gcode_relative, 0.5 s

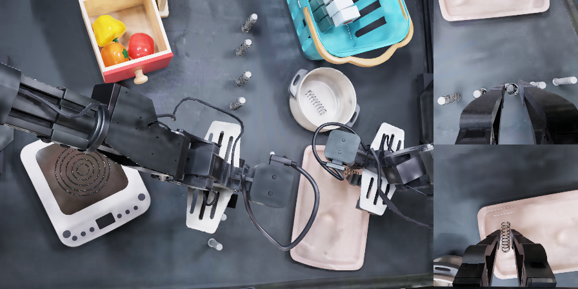R -103 -219 20, 0 -1 -100, -93 37 -1, 14. L -125 32 91, -17 -57 -80, -96 27 1, 13. Camera -120 202 715, 10 -22 -97, -3 -97 22

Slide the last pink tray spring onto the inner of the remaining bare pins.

T1 G91 G1 X0.0 Y0.0 Z0.0 A0.0 B0.0 C0.0 S0.0
T2 G91 G1 X0.4 Y0.8 Z-33.1 A0.0 B0.0 C0.0 S0.0
